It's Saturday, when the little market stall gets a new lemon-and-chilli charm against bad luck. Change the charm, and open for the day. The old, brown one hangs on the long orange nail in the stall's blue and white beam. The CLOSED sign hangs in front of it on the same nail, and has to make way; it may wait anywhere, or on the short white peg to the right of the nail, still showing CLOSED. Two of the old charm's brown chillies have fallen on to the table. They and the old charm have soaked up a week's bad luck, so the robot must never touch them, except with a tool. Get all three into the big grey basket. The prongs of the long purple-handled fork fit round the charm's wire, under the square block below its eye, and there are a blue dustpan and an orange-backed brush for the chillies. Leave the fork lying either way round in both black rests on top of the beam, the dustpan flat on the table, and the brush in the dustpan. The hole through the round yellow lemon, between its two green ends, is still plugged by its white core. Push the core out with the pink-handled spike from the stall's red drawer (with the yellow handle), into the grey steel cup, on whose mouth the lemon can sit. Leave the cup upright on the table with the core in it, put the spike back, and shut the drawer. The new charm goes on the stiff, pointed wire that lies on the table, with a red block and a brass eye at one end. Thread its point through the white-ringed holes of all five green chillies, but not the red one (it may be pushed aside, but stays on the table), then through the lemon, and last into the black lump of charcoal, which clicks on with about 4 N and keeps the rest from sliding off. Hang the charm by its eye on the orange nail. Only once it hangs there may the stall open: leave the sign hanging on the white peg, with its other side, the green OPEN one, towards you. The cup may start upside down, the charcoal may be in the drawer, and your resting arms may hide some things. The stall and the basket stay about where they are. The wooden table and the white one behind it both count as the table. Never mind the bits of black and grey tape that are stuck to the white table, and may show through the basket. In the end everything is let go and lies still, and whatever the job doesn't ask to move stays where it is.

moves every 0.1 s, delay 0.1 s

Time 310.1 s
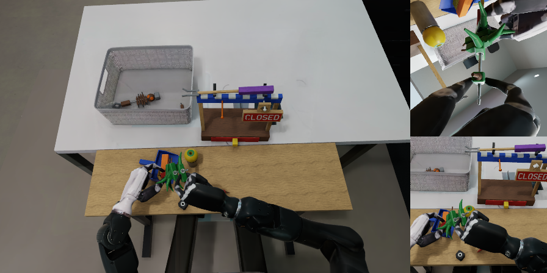C563 R475668306447526581420453463015e575680263 L458690313579549536479466592015e443704221

R496506500
R496507501
R496508501
R496508500
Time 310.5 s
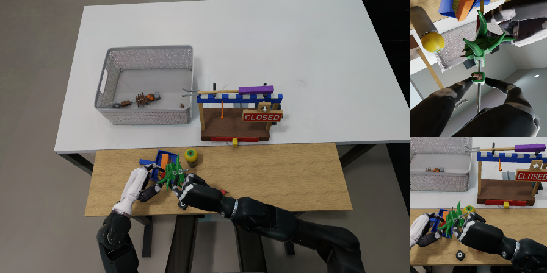C563 R473671307447526581420453463015e573682262 L458690313579549536479466592015e443704221

R495508500
R496507500
R498505500
R499503499
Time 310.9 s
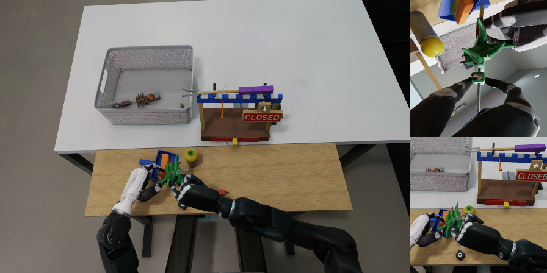C563 R471672307447526581420452463015e571683262 L458690313579549536479466592015e443704221

R500502499
R500502499
R500502499
R500502499
R500501500499501500524
R500501500500501500524
R500500500500500500514
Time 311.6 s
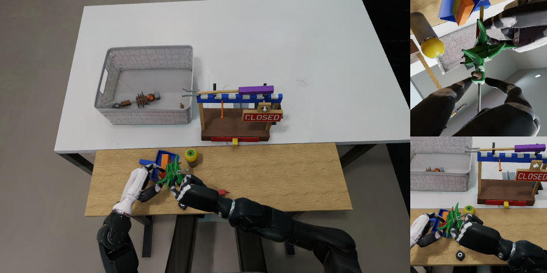C563 R471673307448526581420452464022e571683261 L458690313579549536479466592015e443704221

hold
R500498501
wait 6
R511490490
R521480480
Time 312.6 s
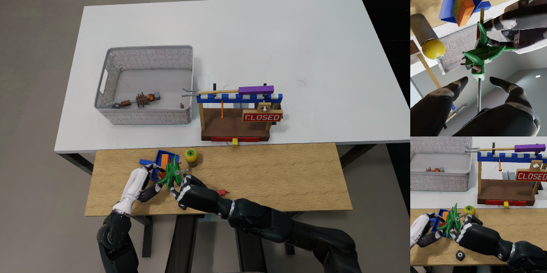C563 R471673306448526581420452464029e572683261 L458690313579549536479466592015e443704221

R529478481496501501505
R531484486492503500505
R526498496487504500508
R519509501484505501507
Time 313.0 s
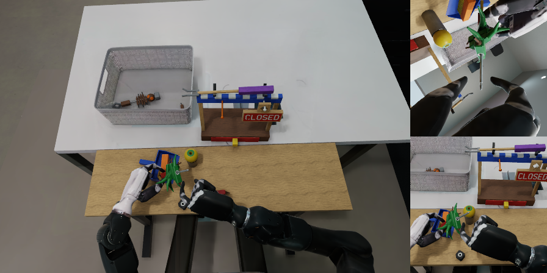C563 R481665300449532579420448470032e580681259 L458690313579549536479466592015e443704221

R517516506482506501509
R515516505481505501508
R514513508482506501509
R512511510483506501507
